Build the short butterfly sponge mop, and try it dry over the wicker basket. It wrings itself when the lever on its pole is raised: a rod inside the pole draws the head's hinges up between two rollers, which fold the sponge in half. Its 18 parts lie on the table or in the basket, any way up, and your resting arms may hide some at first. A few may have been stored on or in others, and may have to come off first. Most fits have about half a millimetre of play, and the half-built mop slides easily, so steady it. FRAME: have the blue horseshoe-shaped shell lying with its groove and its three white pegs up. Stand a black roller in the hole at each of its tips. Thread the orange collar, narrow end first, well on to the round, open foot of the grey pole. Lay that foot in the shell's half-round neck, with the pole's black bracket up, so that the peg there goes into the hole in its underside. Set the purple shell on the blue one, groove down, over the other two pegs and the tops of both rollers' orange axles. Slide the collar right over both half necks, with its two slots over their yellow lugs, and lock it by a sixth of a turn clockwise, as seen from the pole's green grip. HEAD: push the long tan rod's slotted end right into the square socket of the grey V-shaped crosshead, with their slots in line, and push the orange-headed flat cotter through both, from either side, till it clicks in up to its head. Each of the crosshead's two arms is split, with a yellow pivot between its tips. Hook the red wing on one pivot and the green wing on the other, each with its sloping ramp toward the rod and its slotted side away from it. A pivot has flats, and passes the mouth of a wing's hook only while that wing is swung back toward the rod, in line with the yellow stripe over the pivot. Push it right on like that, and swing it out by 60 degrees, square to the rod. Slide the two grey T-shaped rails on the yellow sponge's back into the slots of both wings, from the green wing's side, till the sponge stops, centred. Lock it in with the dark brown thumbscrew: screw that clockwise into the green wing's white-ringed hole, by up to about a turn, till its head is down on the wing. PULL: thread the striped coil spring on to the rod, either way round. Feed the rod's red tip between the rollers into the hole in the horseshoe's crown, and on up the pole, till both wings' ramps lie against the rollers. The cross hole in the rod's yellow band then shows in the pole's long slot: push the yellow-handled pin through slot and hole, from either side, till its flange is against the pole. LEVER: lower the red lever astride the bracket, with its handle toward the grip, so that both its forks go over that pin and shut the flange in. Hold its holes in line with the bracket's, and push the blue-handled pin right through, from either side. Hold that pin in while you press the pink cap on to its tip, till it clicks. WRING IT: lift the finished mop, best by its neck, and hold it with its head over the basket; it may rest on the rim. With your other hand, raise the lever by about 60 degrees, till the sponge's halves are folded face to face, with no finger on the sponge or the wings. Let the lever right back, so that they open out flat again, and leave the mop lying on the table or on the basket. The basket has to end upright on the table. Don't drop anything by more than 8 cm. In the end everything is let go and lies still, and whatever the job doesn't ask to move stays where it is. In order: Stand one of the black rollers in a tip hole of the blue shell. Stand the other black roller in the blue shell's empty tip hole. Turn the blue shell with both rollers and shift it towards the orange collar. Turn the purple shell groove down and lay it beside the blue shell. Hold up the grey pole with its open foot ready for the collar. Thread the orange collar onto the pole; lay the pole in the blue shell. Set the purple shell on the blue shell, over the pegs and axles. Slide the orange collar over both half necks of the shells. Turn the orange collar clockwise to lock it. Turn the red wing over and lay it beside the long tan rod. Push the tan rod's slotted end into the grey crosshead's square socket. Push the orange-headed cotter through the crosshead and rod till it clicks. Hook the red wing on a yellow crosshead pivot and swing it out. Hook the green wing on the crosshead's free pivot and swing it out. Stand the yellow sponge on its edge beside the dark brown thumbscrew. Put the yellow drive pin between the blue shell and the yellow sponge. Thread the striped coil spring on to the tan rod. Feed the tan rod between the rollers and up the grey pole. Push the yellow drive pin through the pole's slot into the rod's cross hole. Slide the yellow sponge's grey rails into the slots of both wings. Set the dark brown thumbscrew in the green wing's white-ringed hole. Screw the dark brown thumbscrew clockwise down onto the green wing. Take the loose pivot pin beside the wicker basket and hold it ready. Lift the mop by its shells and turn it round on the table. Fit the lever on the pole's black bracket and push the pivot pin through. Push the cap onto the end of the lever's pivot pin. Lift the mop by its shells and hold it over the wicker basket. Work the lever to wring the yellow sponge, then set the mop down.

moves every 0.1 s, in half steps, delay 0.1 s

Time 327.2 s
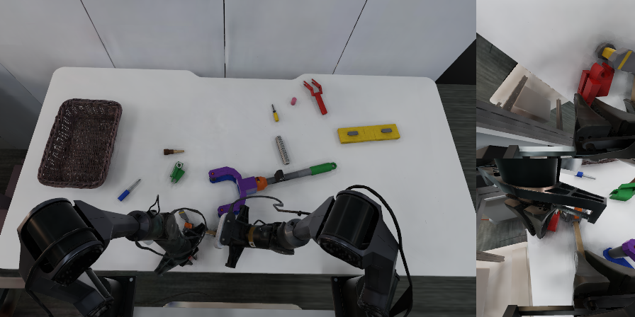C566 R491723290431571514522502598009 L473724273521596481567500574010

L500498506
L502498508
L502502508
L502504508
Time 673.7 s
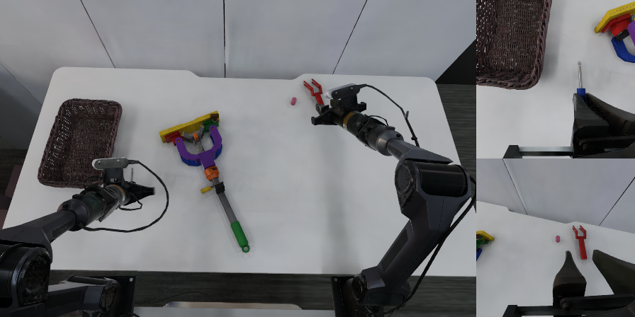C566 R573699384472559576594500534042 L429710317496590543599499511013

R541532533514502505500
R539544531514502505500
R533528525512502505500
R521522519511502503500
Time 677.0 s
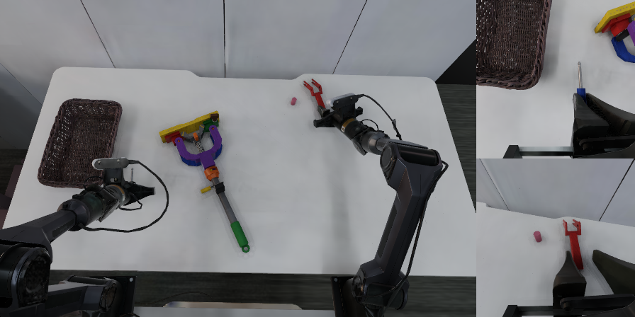C566 R580721397471549582594500534042 L429710317496590543599499511013

R492516508
R490518511
R490520509
R489518507
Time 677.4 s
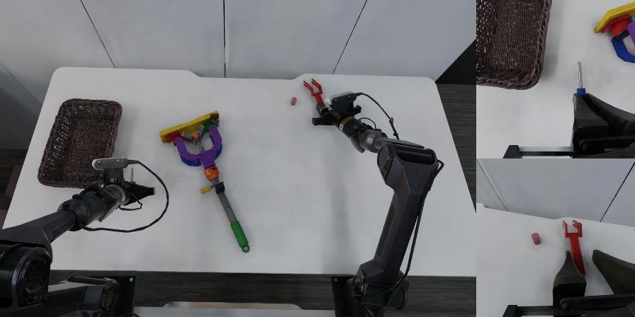C566 R580722400471549582594500533042 L429710317496590543599499511013

R492516502
R493512498
R495510495
R495510495
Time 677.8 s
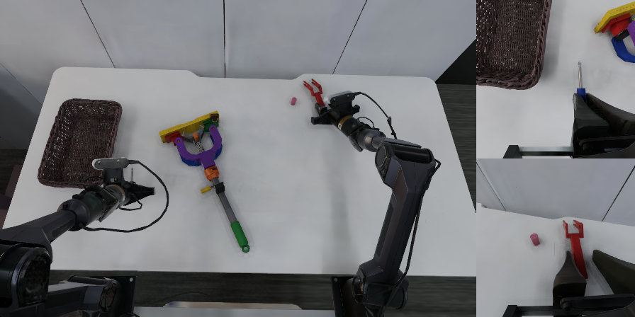C566 R579723401471549582594500533042 L429710317496590543599499511013

R495510495
R495510495
R495508497
R498504499
R498502499
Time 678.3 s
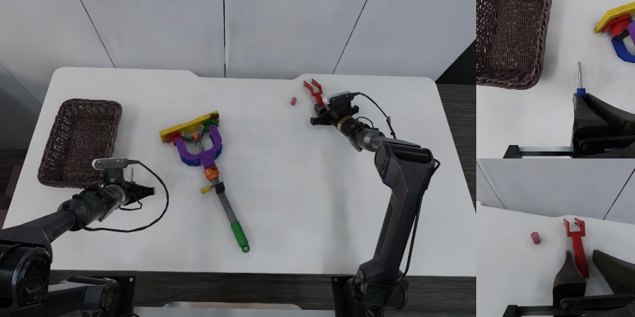C566 R579724400471551581594500533042 L429710317496590543599499511013

hold
hold
R500500500500500502460
R500500500500500502460
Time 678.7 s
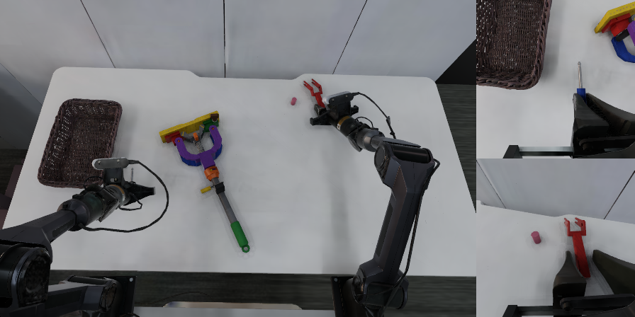C566 R579724400471551581594500533034 L429710317496590543599499511013

R500500500500500502474
R500500500500500500485
R500500500500500500486
R500500500502500500486
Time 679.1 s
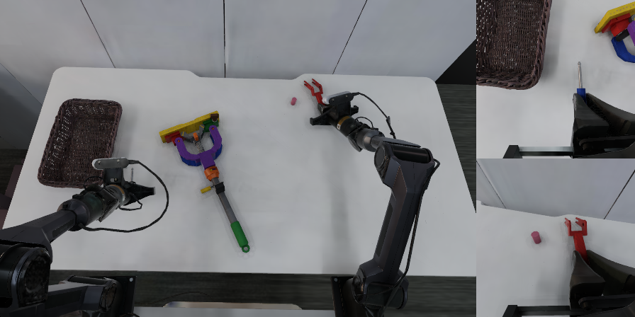C566 R579724400471551581594500533015 L429710317496590543599499511013

hold
hold
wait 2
R500474500 L521500495490524511490
R500448498 L542502487480550520490
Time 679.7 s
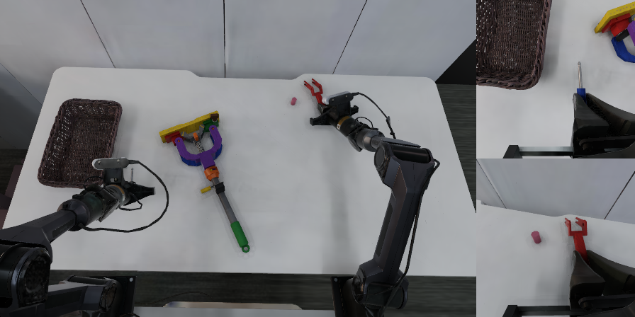C566 R579724400471551581594500534015 L430710317497591542600500509013

R496410491498500500490 L558500485471568522490
R492382486 L563502482465574517490
R476376465496504499490 L568506476462576504490
R466384447494506500490 L572508473459578494490
